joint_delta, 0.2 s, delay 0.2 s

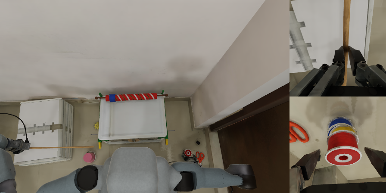R joints -69 14 -53 102 -95 -31 -30, 135 -425 72, 49 -10 -86, 21 98 0, 84. L joints 152 -20 -108 -72 11 -34 73, 152 782 361, -1 8 -100, -100 -4 1, 10. Camera 65 -25 1568, 37 -1 -93, 0 -100 2

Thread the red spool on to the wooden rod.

R501506502492502505503459 L500500500500500500500490
